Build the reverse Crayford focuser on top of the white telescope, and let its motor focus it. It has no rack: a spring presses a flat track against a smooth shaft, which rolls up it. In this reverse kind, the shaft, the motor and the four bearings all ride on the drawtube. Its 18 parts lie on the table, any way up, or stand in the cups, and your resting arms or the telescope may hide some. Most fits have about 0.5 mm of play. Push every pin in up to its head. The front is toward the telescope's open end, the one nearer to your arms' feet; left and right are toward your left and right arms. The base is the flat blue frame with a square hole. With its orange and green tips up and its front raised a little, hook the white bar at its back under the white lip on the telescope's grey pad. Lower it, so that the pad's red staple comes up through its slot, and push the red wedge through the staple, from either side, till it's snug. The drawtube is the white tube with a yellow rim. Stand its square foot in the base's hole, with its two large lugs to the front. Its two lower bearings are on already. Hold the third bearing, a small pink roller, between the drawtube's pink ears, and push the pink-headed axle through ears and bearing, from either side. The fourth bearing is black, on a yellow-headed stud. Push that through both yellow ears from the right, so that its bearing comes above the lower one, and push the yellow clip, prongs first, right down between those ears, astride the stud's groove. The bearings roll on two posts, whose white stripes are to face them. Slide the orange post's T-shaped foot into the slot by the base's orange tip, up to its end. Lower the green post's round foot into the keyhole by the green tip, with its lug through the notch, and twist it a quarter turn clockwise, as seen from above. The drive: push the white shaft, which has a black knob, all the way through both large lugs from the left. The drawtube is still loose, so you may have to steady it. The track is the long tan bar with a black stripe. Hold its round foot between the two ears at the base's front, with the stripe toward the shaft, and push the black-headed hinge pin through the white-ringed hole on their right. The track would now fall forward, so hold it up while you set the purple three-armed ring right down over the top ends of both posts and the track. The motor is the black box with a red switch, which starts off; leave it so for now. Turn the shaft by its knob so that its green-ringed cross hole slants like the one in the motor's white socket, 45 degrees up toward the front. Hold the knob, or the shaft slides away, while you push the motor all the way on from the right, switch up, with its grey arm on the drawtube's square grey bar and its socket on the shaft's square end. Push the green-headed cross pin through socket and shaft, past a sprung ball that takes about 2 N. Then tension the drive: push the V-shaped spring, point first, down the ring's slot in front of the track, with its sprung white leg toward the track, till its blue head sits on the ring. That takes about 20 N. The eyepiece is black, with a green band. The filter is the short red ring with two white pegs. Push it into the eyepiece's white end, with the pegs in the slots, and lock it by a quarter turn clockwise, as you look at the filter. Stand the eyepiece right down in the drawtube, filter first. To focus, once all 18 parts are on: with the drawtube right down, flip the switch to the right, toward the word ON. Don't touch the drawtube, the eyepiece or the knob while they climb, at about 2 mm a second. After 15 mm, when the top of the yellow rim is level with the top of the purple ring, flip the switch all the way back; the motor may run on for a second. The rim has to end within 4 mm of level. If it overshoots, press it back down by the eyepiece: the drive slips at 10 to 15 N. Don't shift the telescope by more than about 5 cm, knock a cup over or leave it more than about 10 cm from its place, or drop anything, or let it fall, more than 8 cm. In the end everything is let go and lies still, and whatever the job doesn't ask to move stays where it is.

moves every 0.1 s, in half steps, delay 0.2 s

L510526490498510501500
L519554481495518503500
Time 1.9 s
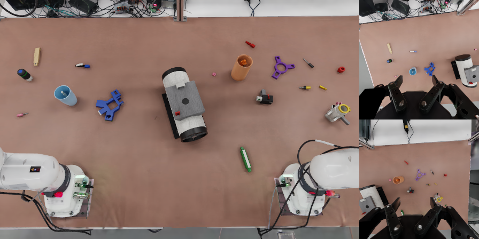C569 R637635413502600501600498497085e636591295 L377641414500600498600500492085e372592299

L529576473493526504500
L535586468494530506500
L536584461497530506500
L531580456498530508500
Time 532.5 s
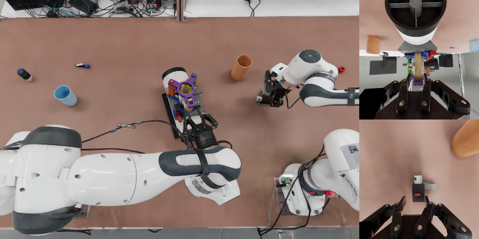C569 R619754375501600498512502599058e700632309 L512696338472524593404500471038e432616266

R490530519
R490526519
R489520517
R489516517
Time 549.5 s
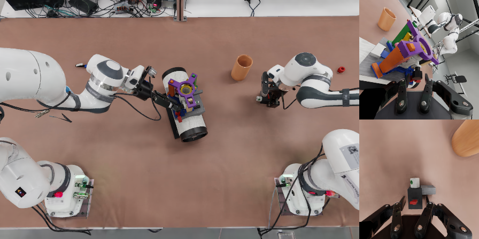C569 R618759378500600500513500599058e700635313 L496704344585545472520424439045e389592295

L519512497
L515512499
L512510501
L510510502
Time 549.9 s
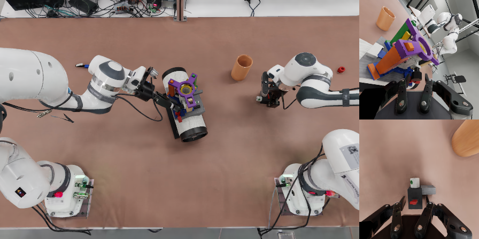C569 R618759378500600500513500599058e700635313 L498705343585544471519423439045e390593295

L510508502
L508508502
L505508504
L501504506
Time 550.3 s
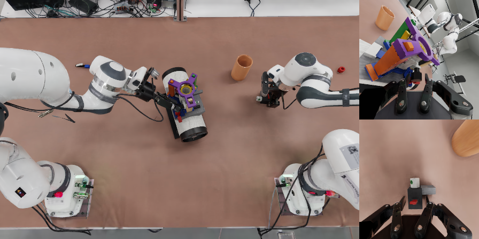C569 R618759378500600500513500599058e700635313 L499705343585544471519423439045e390593296

L498502505
L497498504
L496498502
hold
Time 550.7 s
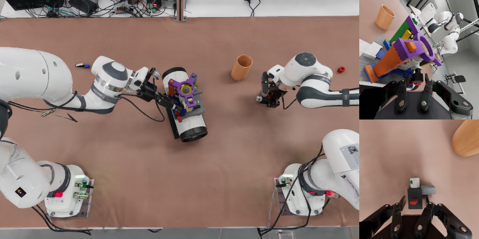C569 R618759378500600500513500599058e700635313 L499706343585544471519423439045e391594297

hold
hold
L498498496
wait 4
R500500500500500500460
R500500500500500500460
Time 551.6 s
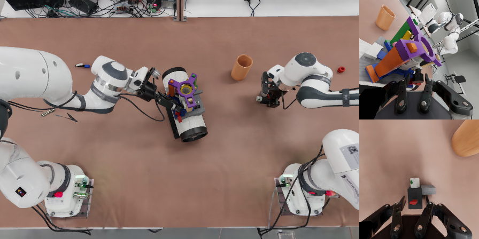C569 R618759378500600500513500599058e700635313 L499706344585544471519423439045e391594297

R500500500500500500460
R500500500500500500460
R500500500500500500464
R500500500500500500464
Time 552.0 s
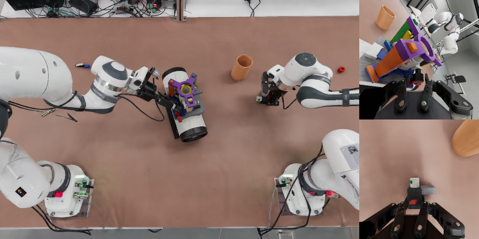C569 R618759378500600500513500599037e700635313 L499706344585544471519423439045e391594297

R500500500500500500464
hold
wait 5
R493470499 L500496500500500500460
R486442499500498500490 L500498500500500500460
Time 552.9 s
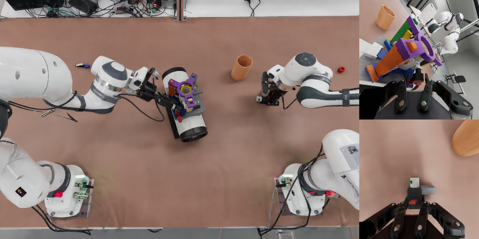C569 R618759378500600500513500599037e700635313 L499706343585544471519423439045e391594297

R486438499 L500498500500500500460
R478428493501494497490 L500500500498500501468
R472426486501492497490 L500500500498500501469
R464422479500490496490 L500500500498500501469
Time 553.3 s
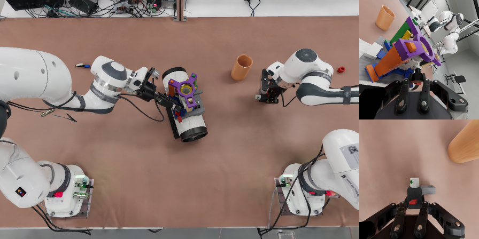C569 R614753378498600500513501599037e699634312 L499706343585544471519423439032e391593297

R474438477502490495490
R472440474502490495490
R469442471501490493490
R460434472501488493490
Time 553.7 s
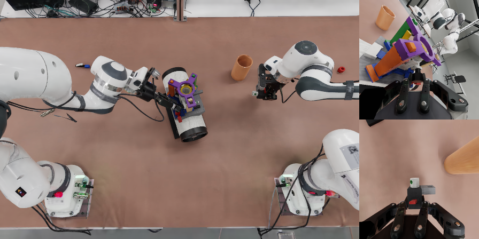C569 R607743378497600499508501600037e698631312 L499706343585544471519423439032e391593297

R470446478502490492490
R463448477502490492490
R457450475502490492490
R447446474502490490490
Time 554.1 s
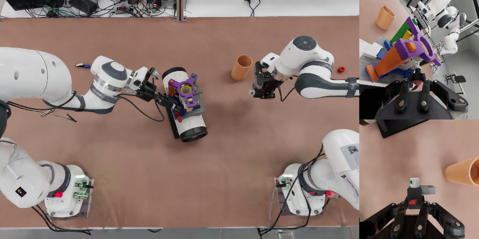C569 R599734375496600499503501600037e697629312 L499706343585544471520423439032e391593297

R460456481503492489490
R457456482503492489490 L500500500504502503490
R452456487503494489490 L498500501506504503490
R443450487503494489490 L498500501511506503490
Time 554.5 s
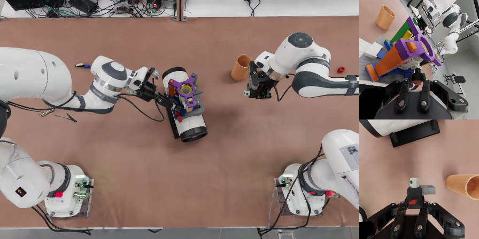C569 R590726371495600498496501600037e694628315 L499706343585544471520423440032e391593297

R456458494505496488490 L499500503509504504490
R452458494507496487490 L501502502512504505490
R446460493507496487490 L503502501514506506490
R437456488505496488490 L503502501514506506490
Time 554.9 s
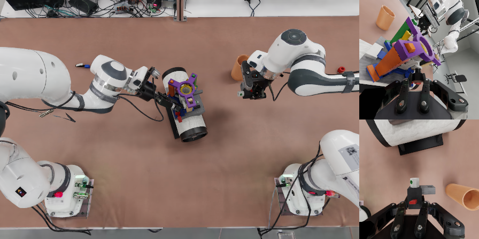C569 R580719367495600498490502599037e689626319 L499706344584546471520424438032e390593296

R452464494507498487490 L503502501514506504490
R447466494507496487490 L503502501511504503490
R442468493507496487490 L503502501508504502490
R432466491507496487490 L503502501505504502490
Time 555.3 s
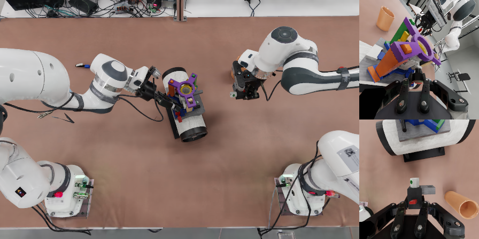C569 R570714364495600497485502599037e683624324 L498706344583549472521427435032e390593295

R447472494507498487490 L503502501505504502490
R443476494508498489490 L505502502
R438478495508496489490 L505502502
R433480493508496489490e410446505 L504502500
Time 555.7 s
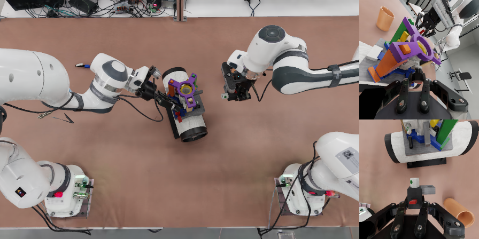C569 R560711361496600497480502598037e676622328 L498706344582550472521428434032e390593295

R442486497508498489490e416448500
R448490501508498489490
R458494507510500490490
R465496507509500491490
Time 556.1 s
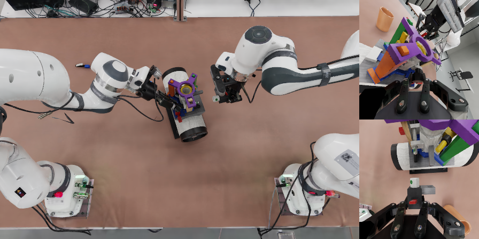C569 R550709358497600496474503597037e668620332 L499706344582550472520429432032e390593295

R470496507510502493490
R475496509508502494490
R478496510508504494490
R481496510508504494490
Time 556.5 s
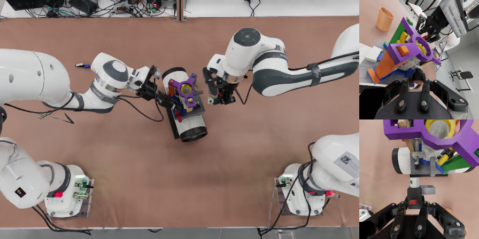C569 R544709356498600497471502596037e661618334 L499706344582550472520429432032e390593295

R481496510508504494490
R482496509509504495490
R485496510509504495490
R490494512509504495490
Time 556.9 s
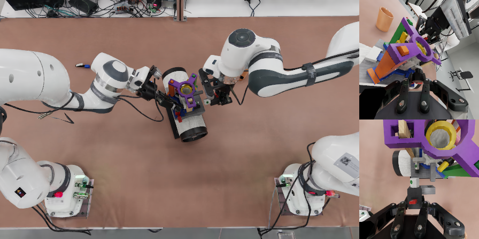C569 R541709355499600497470503595037e658618335 L499706344582550472520429432032e390593295

R496494514509506495490
R499494514509506495490
R499496514508506494490
R499496514508506494490
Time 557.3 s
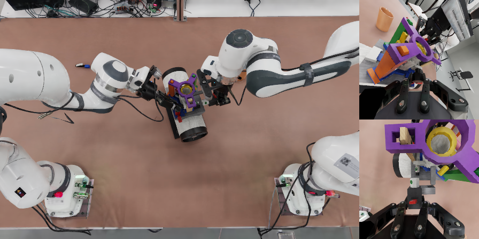C569 R539709355498600497469503595037e656618335 L499706344582550472520429432032e390593295

R500496513508506494490
R500494513509506495490
R501496511509504495490
R504498507507502496490
R505500504
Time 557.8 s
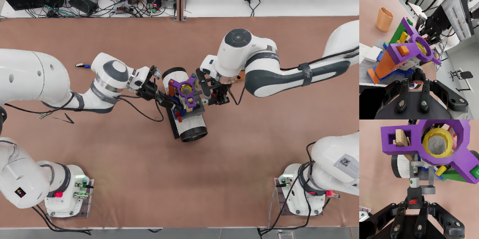C569 R539708356499600499471501596037e655616334 L499706344582550472520429432032e390593295

hold
hold
hold
hold
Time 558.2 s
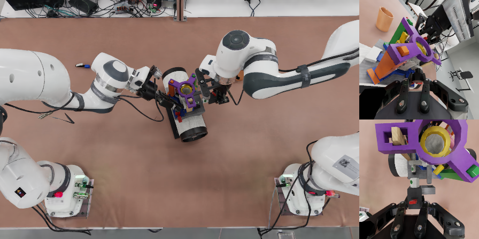C569 R539708357502600502472499596037e653613332 L499706344582550472520429432032e390593295

hold
R500502496
R500500496
R500500496
R500500496
R497500495
R497500495
R497500495
R495500496
R496500497
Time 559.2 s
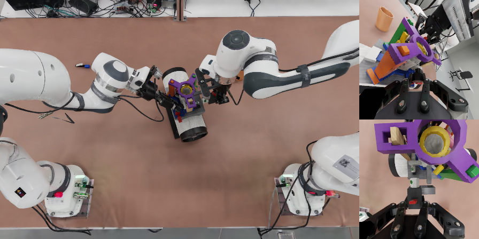C569 R539708357501600501472500596037e653614332 L499706344582550471520429432032e390593295

R496500497
R496500497
R495500498
R494500497
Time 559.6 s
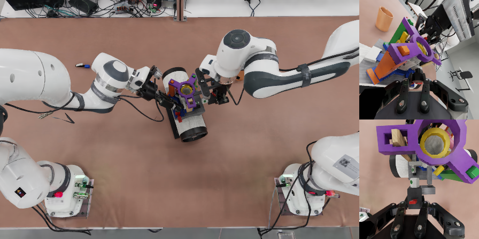C569 R539708356500600500472500596037e654614333 L499706344582550471520429432032e390593295

R494500497
R494500497
R494500497
R494500497
R495500498
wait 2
R501500506
R501500506
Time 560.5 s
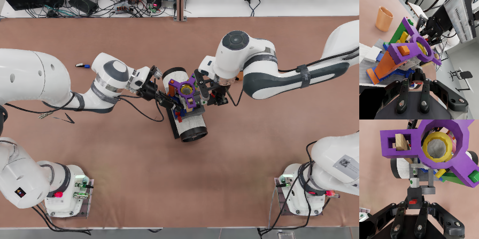C569 R538708355500600500471500596037e653614333 L499706343582550471520429432032e390593295

R501500506
R501500506
R501498506
R501498506
R500498504
R502500504
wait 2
R502500504
hold
R499500503
R496500502
R496500500
R496500500
R496498502
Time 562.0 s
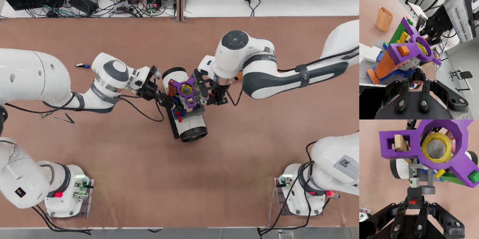C569 R537708356500600500471500596037e653614333 L499706344582550471520429432032e390593295

R496498500
R496500500
R496500500
hold
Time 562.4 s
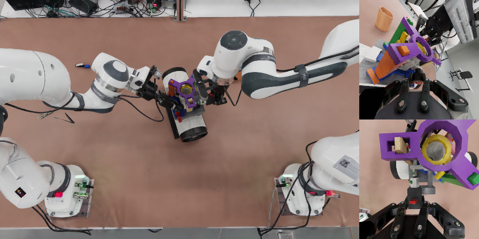C569 R537708356500600500471500596037e652614334 L499706344582550471520429432032e390593295

hold
hold
hold
hold
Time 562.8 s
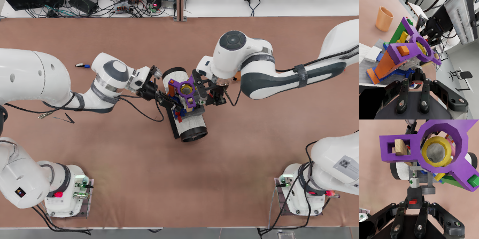C569 R536708355500600500471500596037e651614334 L499706344582550471520429432032e390593295

hold
hold
hold
hold
hold
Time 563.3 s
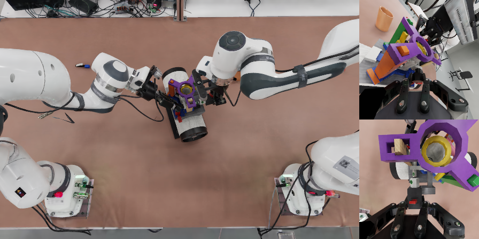C569 R536708356501600501472500596037e651614333 L499706344582550471520429432032e390593295

R497500499
R495498498
R495498498
R492498498
R492498498
R491498496
R491498496
R491498496
R491498496
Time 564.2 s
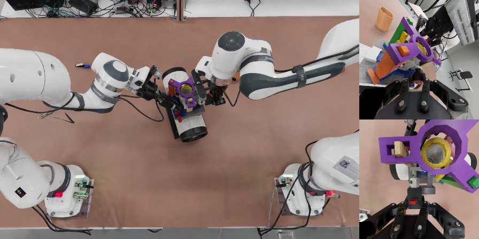C569 R536708355501600501472500596037e650614334 L499706344582550471520429432032e390593295

R491498496
R491498496
R494498497
R494498497
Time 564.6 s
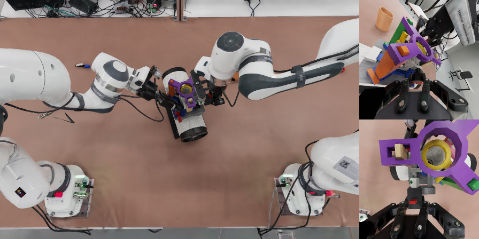C569 R535708355501600501471499596037e650614334 L499706344582550471520429432032e390593295

R494498497
R494498497
R494498497
R494498497
R494498497
R494498497
R496500497
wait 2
R504500500
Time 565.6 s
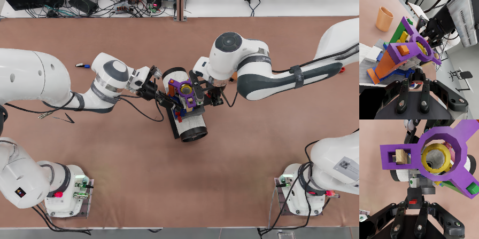C569 R533708355501600501472499596037e648614334 L499706344582550471520429432032e390593295

R504500500
R504500500
R504500500
R504500500
R504500500
R502500499
R499500498
R496498497
R494498497
R489498497
R486498496
R484498495
R481498494
R478498493
R478498493
R481498494
R484498495
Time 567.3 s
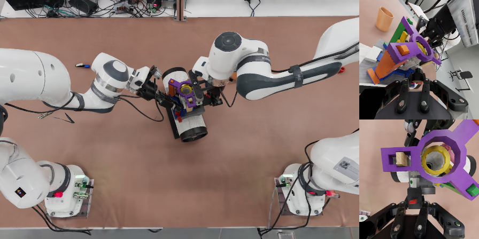C569 R532708354500600500472500596037e648614334 L499706344582550471520429432032e390593295

R486498496
R486498496
R488498495
R492498498
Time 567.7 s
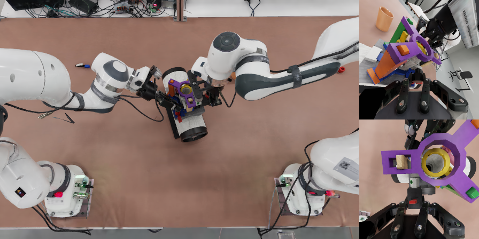C569 R532708354500600500472500596037e647614334 L499706344582550471520429432032e390593295

R495498498
R495498498
R495498498
R495498498
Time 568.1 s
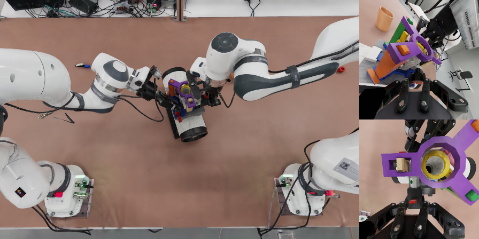C569 R531708354501600501471500596037e646613334 L499706344582550471520429432032e390593295

R495500498
R495500498
R495500498
R495500498
R495500498
R496500497
R496500497499498503514 L500500500500500500521
R496500497499498503514 L500500500500500500521
R496500497499498503514 L500500500500500500521
R499500498499498503510 L502500499500500500515
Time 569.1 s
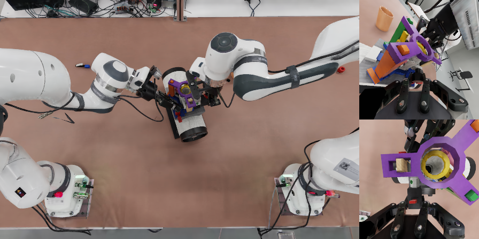C569 R531708354501600501472499596038e645613334 L499706344582550472520429432034e390593295

R526506502500500496500 L491490500
R543508509 L480482504
R567508514 L457466509501502502500
R589508518 L437450513503502505500
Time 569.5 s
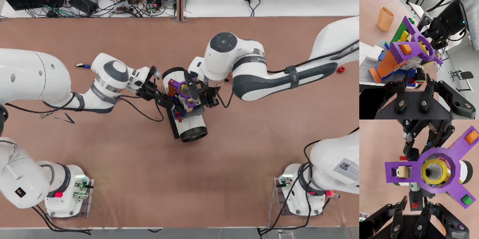C569 R528707354499600501471499596051e645613334 L498707344581551472521430432052e390593295

R601512511497496499500 L419430509508502514500
R605514505495490503500 L408414502511502524500
R591516497493488504500 L413414494511502526500
R593518491490486507500 L422416485516500530500
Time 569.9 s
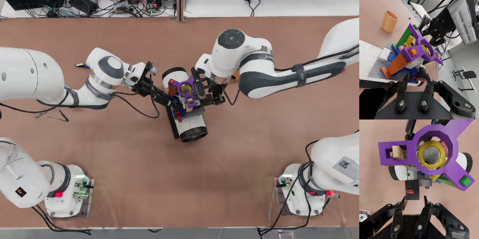C569 R537707357501600501473499596051e651613332 L493704348579555474524432430052e387592293

R598520488491484509500 L429424477518500533500
R585516489492484511500 L442444477516500530500
R591516488495484512500 L459454470515500528500
R595514487495482512500 L469466467516500530500
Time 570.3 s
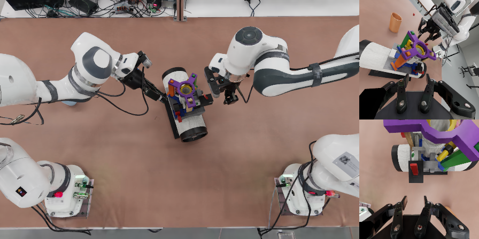C569 R550709357499600496469503595051e664615329 L483692348569569478533443425052e376589281

R604516487495482512500 L475472466515500533500
R582512488497484511500 L479478473511498524500
R584510487497484511500 L484478475512498523500
R587510485497484511500 L484480475514498526500
